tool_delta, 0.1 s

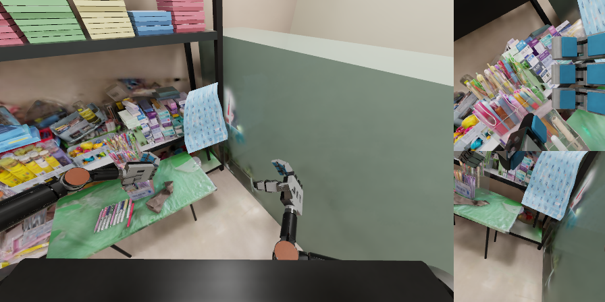R 169 565 404, -72 57 40, -67 -40 -63, 140, tips -102 -33 150, -162 -198 129, -134 -218 126, -104 -235 124. L -483 620 552, -62 -4 78, 78 12 62, 18, tips -99 71 132, -90 101 127, -63 114 123, -36 126 115. Base. Camera 885, 0 69 73, 100 -1 0

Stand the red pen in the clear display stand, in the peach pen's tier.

R500500500500500500502t500500500i500500500m500501500r500500500 L506500490500500500502t500500500i500500500m500500500r500500500
